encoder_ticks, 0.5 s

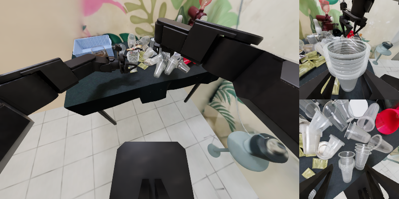R joints -76 1 79 -47 -76 -68 66, 753 -73 117, 31 -15 -94, -40 -92 1, 79. L joints 60 -33 -74 50 53 -50 12, 690 117 95, 34 -92 -20, -94 -35 4, 53. Torso joints 133. Base. Camera 219 26 454, 51 -1 -86, 0 -100 1
1187,2062,2945,1513,1187,1269,2798,79,2726,1677,1211,2621,2656,1474,2188,53,133,0,0,2048

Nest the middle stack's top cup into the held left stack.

1191,2052,2937,1537,1187,1280,2780,79,2729,1696,1216,2546,2546,1419,2372,46,133,0,0,2048
